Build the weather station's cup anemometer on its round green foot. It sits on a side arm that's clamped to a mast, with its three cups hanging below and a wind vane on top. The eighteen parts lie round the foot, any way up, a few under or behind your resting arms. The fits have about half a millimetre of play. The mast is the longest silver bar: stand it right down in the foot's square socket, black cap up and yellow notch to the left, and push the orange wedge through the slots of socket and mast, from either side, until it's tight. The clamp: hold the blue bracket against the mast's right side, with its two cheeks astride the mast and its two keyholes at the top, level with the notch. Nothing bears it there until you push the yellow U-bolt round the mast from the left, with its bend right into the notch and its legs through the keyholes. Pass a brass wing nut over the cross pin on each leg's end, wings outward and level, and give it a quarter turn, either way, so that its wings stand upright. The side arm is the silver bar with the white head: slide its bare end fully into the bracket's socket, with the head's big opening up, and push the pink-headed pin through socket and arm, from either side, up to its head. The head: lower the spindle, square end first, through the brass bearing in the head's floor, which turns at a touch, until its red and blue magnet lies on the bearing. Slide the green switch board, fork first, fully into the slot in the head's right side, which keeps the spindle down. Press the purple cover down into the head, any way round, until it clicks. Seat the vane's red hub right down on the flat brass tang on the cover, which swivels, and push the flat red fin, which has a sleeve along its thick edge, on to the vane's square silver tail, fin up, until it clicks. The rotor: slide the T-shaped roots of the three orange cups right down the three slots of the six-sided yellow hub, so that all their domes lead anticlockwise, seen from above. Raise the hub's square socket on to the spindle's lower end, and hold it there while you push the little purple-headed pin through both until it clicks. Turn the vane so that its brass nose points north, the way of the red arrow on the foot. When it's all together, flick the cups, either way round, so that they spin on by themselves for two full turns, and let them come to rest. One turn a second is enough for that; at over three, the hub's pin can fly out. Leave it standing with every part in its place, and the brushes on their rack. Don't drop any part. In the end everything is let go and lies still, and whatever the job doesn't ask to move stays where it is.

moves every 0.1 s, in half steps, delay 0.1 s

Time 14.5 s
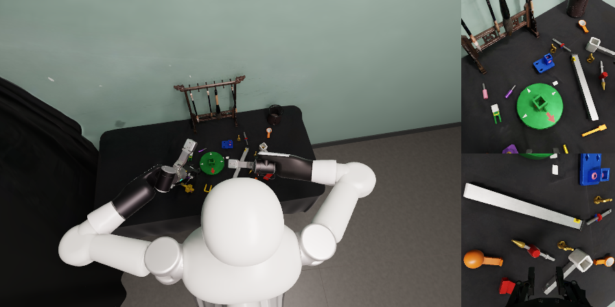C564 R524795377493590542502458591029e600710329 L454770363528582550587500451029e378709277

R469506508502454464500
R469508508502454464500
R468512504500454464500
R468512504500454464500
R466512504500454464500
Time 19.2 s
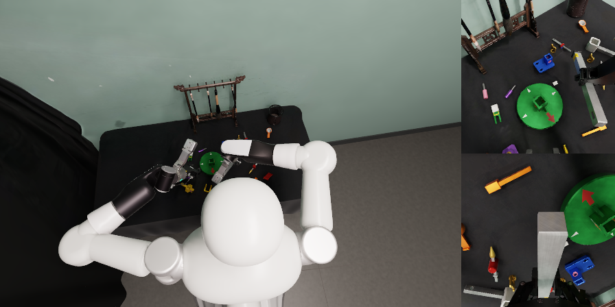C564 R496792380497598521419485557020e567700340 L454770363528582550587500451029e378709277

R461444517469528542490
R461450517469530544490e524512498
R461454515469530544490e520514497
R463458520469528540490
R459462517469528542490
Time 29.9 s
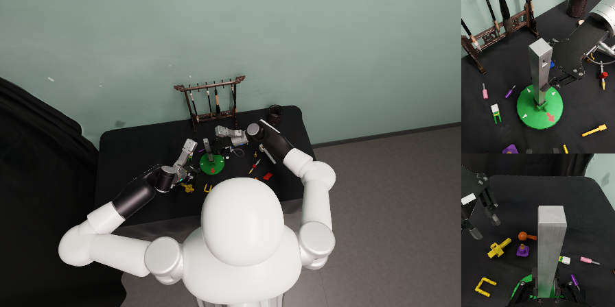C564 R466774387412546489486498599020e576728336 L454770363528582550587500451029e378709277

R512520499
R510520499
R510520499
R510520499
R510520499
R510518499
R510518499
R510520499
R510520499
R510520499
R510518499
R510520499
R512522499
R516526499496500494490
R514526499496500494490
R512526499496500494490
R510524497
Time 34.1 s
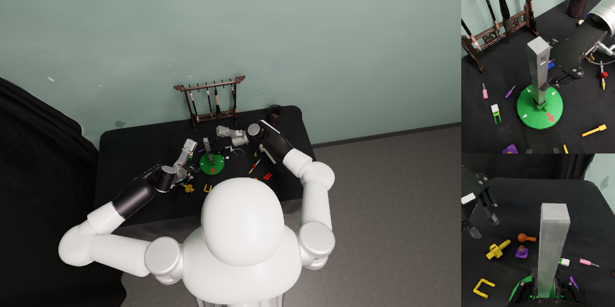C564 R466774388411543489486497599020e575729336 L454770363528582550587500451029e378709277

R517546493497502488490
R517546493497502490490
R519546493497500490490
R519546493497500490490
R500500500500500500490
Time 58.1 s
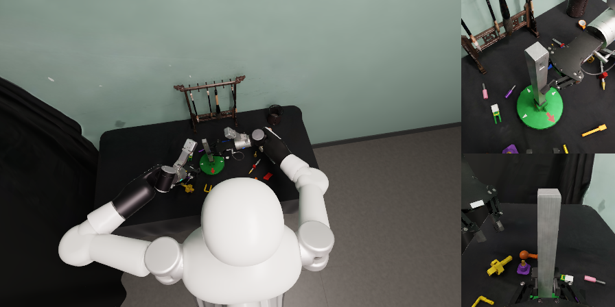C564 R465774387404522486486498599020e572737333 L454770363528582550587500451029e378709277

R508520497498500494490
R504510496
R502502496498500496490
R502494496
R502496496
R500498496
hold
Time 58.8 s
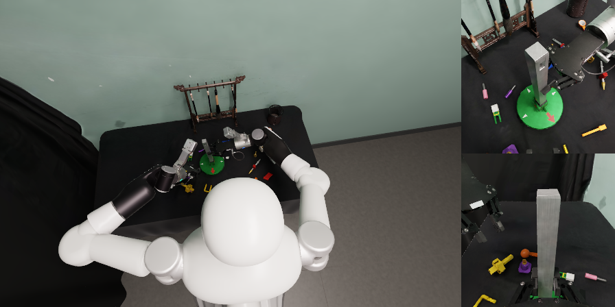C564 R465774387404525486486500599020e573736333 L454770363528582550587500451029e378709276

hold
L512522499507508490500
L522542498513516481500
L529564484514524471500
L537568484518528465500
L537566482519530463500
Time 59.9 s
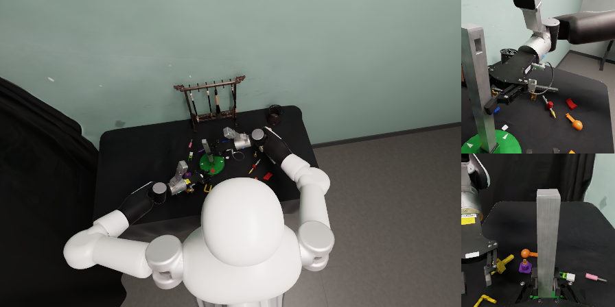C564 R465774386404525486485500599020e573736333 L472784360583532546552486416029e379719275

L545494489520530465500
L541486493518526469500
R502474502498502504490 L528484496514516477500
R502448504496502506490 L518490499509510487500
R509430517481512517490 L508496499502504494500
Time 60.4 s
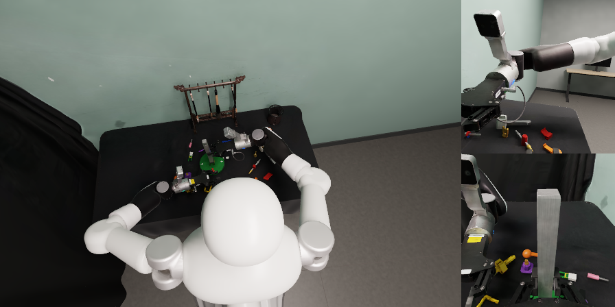C564 R466773386404524486486502599020e575737333 L481781357596502528528490405029e386731285

R514424525466520526490 L504498502
R523444520458524529490
R523454512456524531490
R524464506454524531490
R524470504454524531490
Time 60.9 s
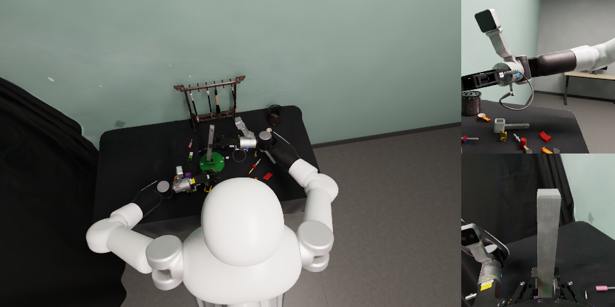C564 R470759389400499500500533594020e583741328 L481781358596500528528490404029e387732285

R526476498456524531490
R526482494456524531490
R527488488454524531490
R527492486454524531490
R527500482454524531490
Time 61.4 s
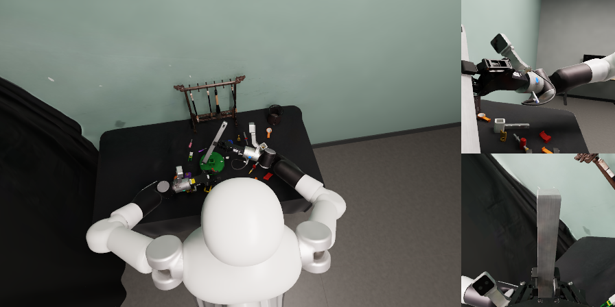C564 R476755389406478527505570571020e592752315 L481781358596500528528490404029e387732285

R527504480454524531490
R528512474454522531490
R530516472456522529490
R530524468456524529490e503542420
R530528466454524531490e498540416
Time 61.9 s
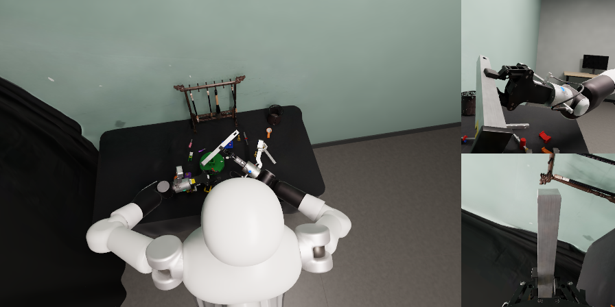C564 R483758383422473556495593537020e597761298 L481781358596500528527490404029e387732285

R529536460452524533490
R527538458454524531490
R527546454454524531490
R527550452454524531490
R528558446456524529490
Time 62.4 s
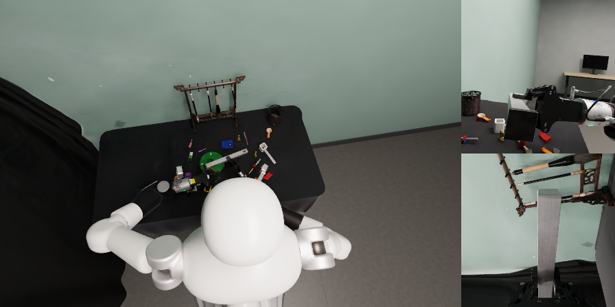C564 R491770373443485581473596499020e595769278 L481781357596500528527490404029e387732285

R528562444458524529490
R521550455468516522490e468512408
R514534471481510513490e469506424
R513516491491508507490
R504504498
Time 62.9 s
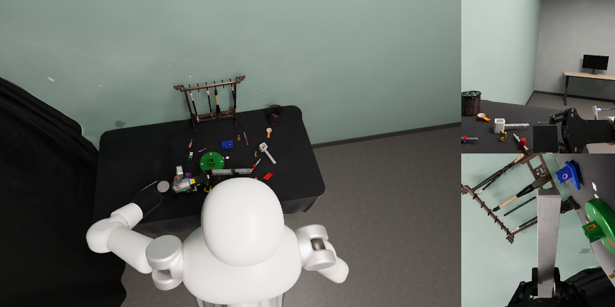C564 R496783362457500590455587478020e590772259 L481781357596500528527490404029e387732285

R504496504
R504494506
R504494506
R502494506
R500496504
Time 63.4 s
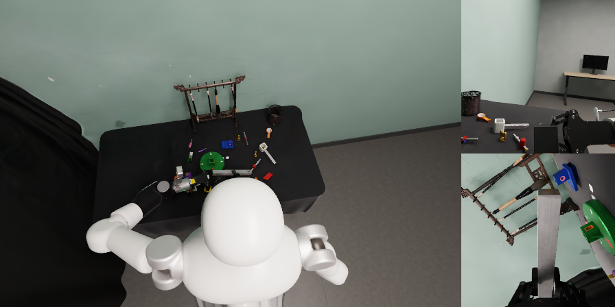C564 R496783362458500591454586478020e589772257 L481781357596500528527490404029e387732285

hold
hold
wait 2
L522502503
L540502509502502500500
L536500504
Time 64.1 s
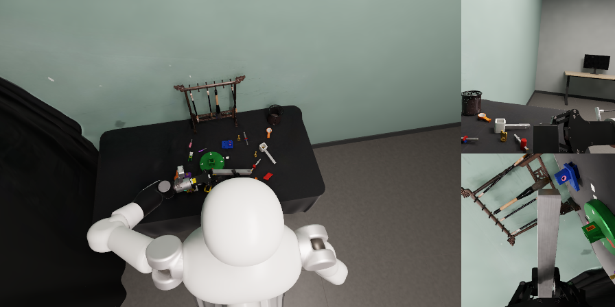C564 R496783362458500591454586479020e589772258 L484781358596500528528490404029e388732286

L526500508
L522502507
L524500506
L518502505
L516500505
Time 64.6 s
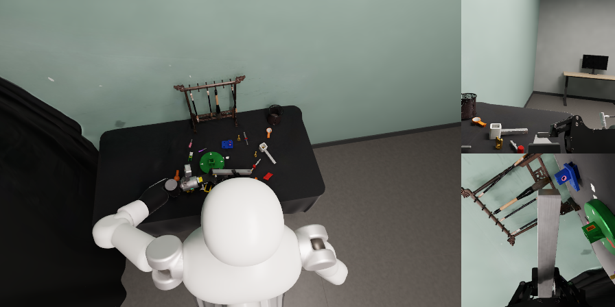C564 R496783362458500591454586479020e589772258 L491781359596500527527490404029e391735289

L512500505
L512500505
L514500505
L512500503
L504500502502500502471
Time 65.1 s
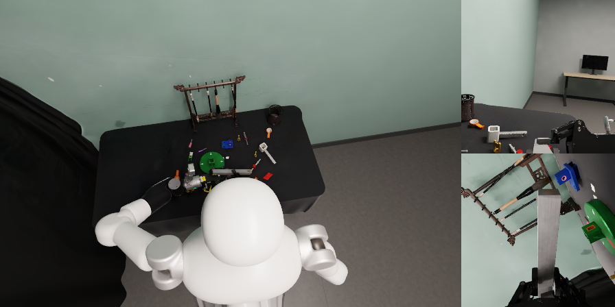C564 R496783362458500591454586479020e589772258 L494781360596500527527490404029e392735291

L500502502502500502471
L500500498500502500481
L500502498500500500481
L500502498500500500480
hold
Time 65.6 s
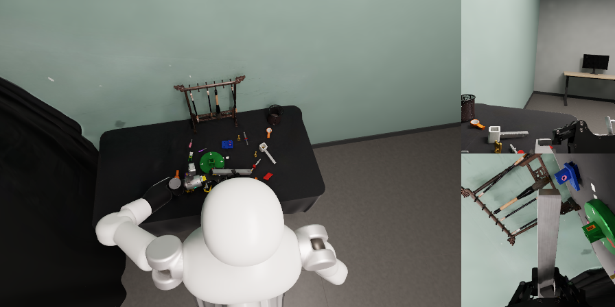C564 R496783362458500591454586479020e589772258 L494781361596500527527491404020e392736291

hold
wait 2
R500500500498500500514
R500500500498500500509
R502498500500500500507
L500494504
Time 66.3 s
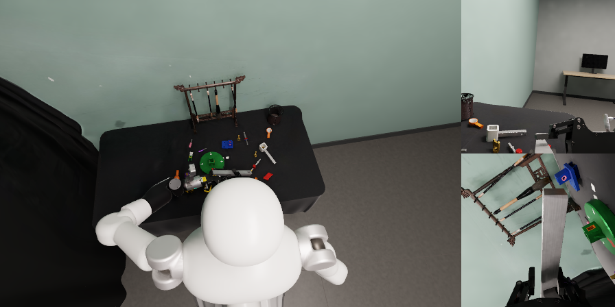C564 R496783362458500591454586478028e589772258 L495782360596500527526490404020e392736291

L500494504
L500496504
R505502484 L498498504
R510502473 L498498504
R510504475
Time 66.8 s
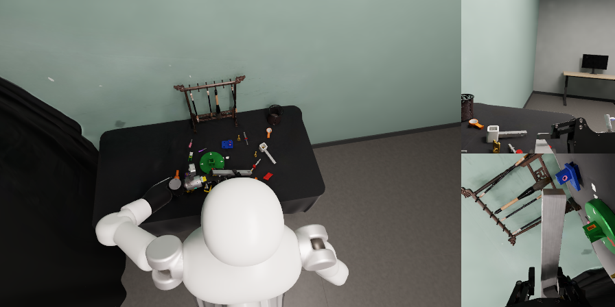C564 R497782361458500591454586479029e590771257 L495782360596500527527490404020e392736291

R507504478e500492468
R507504480e498494468
R509506483
R507502484
R505500484
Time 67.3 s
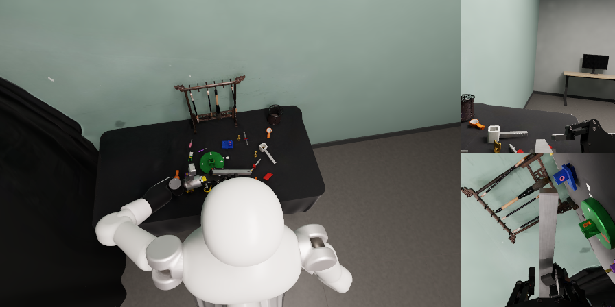C564 R499783356458500591454586479029e591769251 L494781361596500527527491404020e392736291

R505502484
R505502486
R503502492e497496484
R500502496e493500487
hold
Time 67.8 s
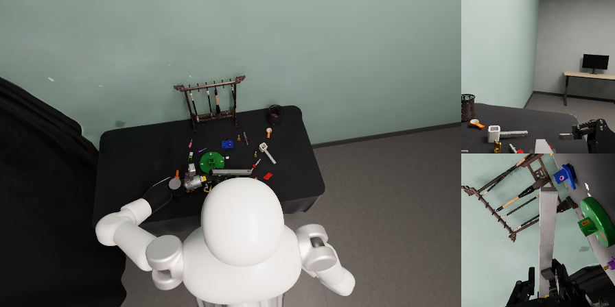C564 R500783354458500591454586479029e592768249 L494781361596500527527491404020e392735291

hold
hold
L491496509499502512490
L483490519498504524490
L467474538497506538490
L459470547497508548490
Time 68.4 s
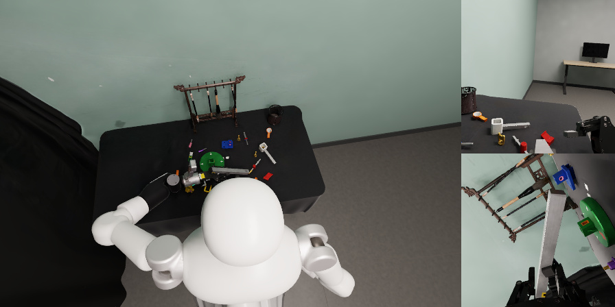C564 R500783354458500591454586479029e592768248 L492781363596513525526491404020e390730292

L452462555498508552490
L452462553496508552490
L454460553496508552490
L456462555498508552490
L458462555498510552490
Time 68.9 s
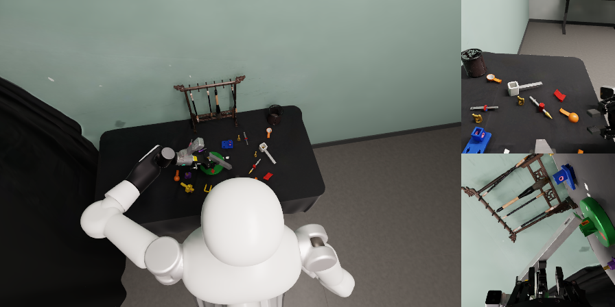C564 R500783354458500591454586479028e592768248 L479775375580557516522497402020e389714298

L458462557496510554490
L467466550497508546490
L473472542497506538490
L482496525498504524490
L495510516501502512490
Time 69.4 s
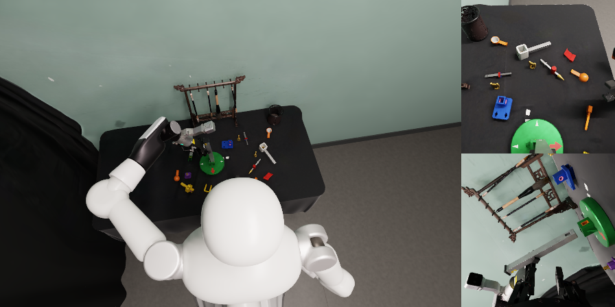C564 R500783354458500591454586478028e592768248 L469768386553585508515500401020e398700311

L498516504
L500508500
L500504500
L500504500
L500504500
L500504500
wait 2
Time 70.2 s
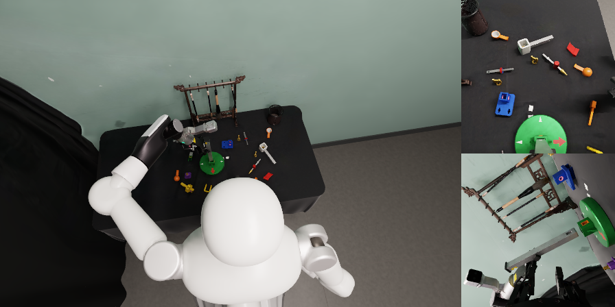C564 R500783354458500591454586478028e592768248 L468770387549587508515501401020e400699312

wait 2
L500508500
L498512500
L498516498
L500510500
hold
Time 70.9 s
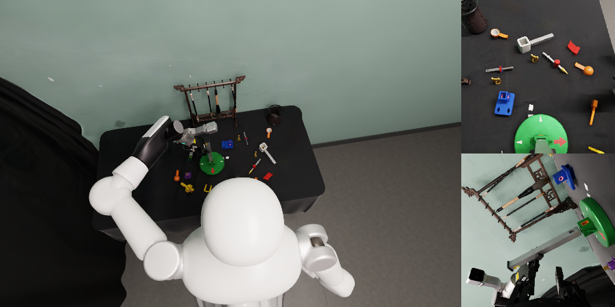C564 R500783354458500591454586478028e592768248 L468772387549587508515501401020e400700312

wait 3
L500502500
L500506500
L500508500
L500510500
L500510500
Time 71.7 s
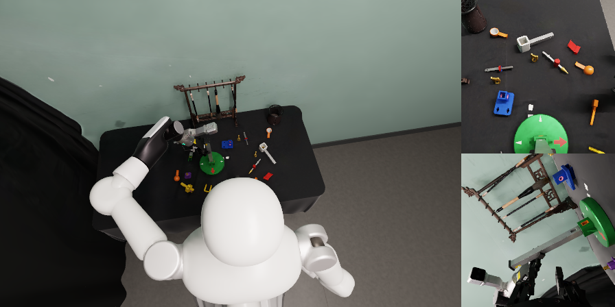C564 R500783354458500591454586478028e592768248 L468773387549587508515501401020e401701313

L498510500
L498506500
hold
hold
hold
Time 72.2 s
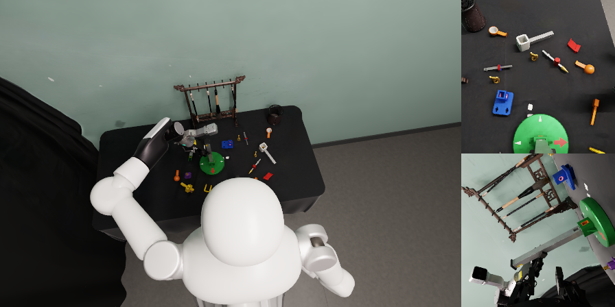C564 R500783354458500591454586478028e592768248 L468775387549587508515501401020e401701313

L500508500
L500516500
L500520500
L500518500498500500490
L500512500
L500512500
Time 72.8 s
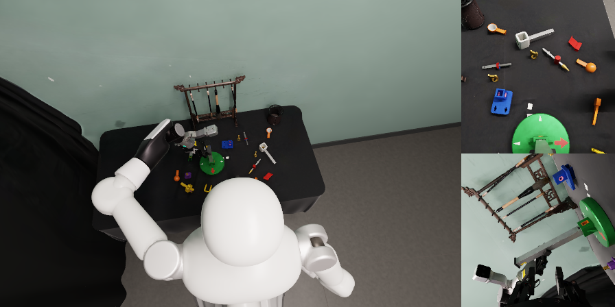C564 R500783354458500591454586478028e592768248 L468778387549587508515501401020e401703313

L500514500
L500514500
L500510500
L500510500
L500506500
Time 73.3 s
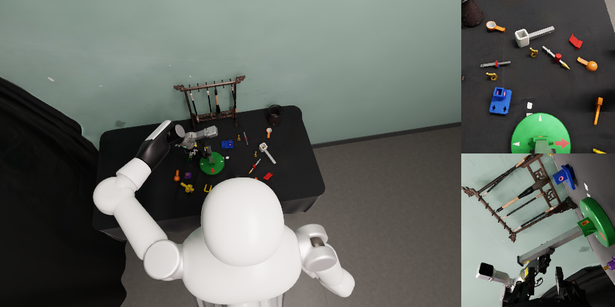C564 R500783354458500591454586478028e592768248 L468781387550586508515500401020e402704313

hold
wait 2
R500502500507494492492 L500500500
R500506500513486483492
R502514498522478471495 L500498500500500500514
R504516498529472464500 L500498500500500500509
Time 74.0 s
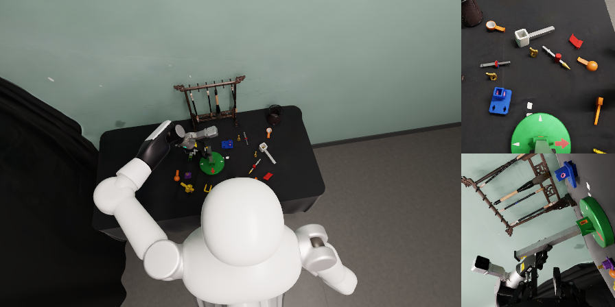C564 R500784353452498588462591482021e596767251 L468781388550586508515500401020e401704313

R506520498531470460500 L484498497500500500508
R506518500531470460500 L466498494
R506518500529470460500 L443508490500498496500
R506518500531470460500 L433518487501496492500
R506518500531470460500 L441538486499494490500
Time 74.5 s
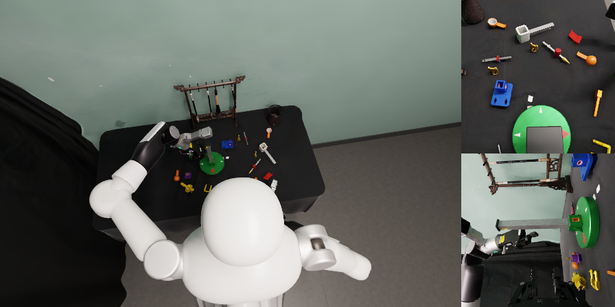C564 R500788352429497570498600502021e608761263 L461782387551585509515501401028e398704311

R508518501531470462500 L457548489501494488500
R508516501531470462500 L479532491501496492500
R508518501531472460500 L490512493
R508516503531472460500
R508516503531470462500
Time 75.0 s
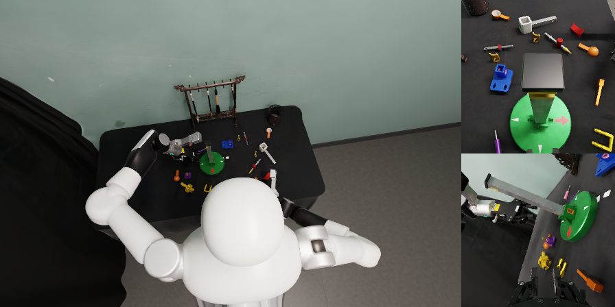C564 R501793351413509549528590533021e616754274 L454789385556582511518501402028e394708306

R508516503531470462500
R508516503531470462500
R508514503531472462500
R508514503531472462500
R504512500531470462500
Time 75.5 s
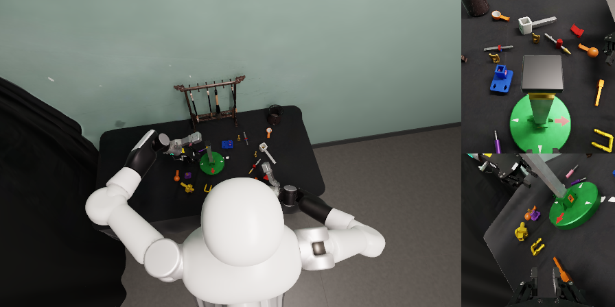C564 R502799350409530530542564564021e619748283 L454789385556582511518500402028e394708306

R504510502531470462500
R504508502531470464500
R506510500531470464500
R504510500531470464500
R504510500529470464500
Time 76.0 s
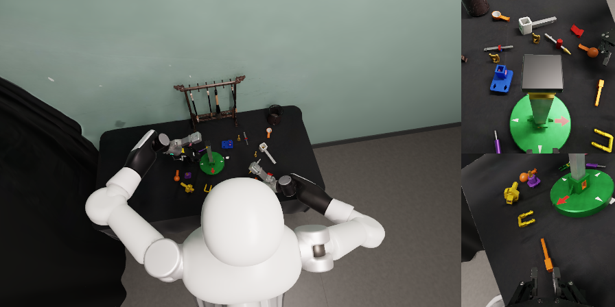C564 R504804349418555517538528588021e618744291 L454789385556582511518500402028e394708306

R500508498528470466500
R498506498526472468500
R496502498517480479500
R494498500511488489500
R498500498504494494500
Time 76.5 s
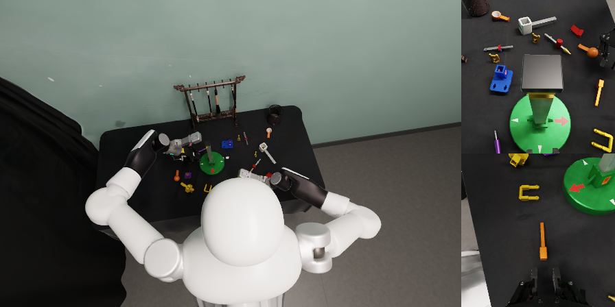C564 R506807350432572514522501598021e616743298 L454789385556582511518500402028e394708306

R496496496
R498498498
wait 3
R484514501
R472526504
R474526504
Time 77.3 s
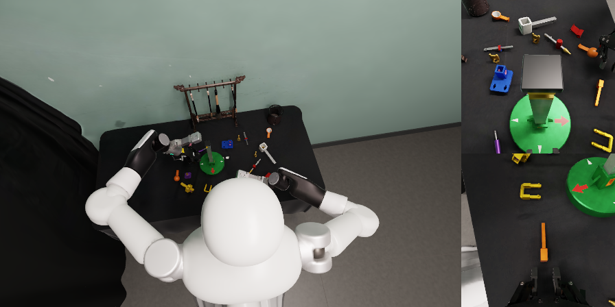C564 R504809350433573514519499598021e615744300 L454789385556582511518500402028e394708306

R480520505
R482520505
R484518505500498502500
R488514505
R492512505
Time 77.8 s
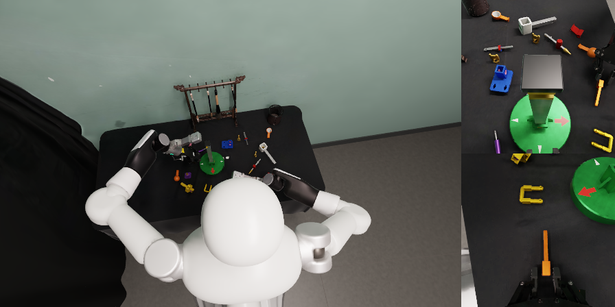C564 R499814350433573513519500598021e610748302 L454789385556582511518500402028e394708306

R490510503
R490512503
R490512503
R492510501
R498504502500502500479
